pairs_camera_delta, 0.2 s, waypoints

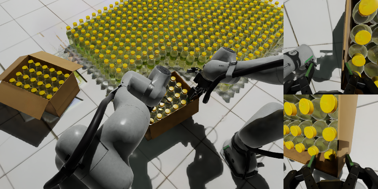R 285 28 1226, -37 70 61, 75 -17 64, 80. L -26 127 1116, -35 67 65, 77 -20 61, 80. Camera 1191, 2 -57 -82

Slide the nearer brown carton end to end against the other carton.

R: position x=+0 y=+0 z=+0 grip=-1 | L: position x=+3 y=+5 z=-1 rotation rx=-0.9 ry=-0.1 rz=-0.1 grip=+1
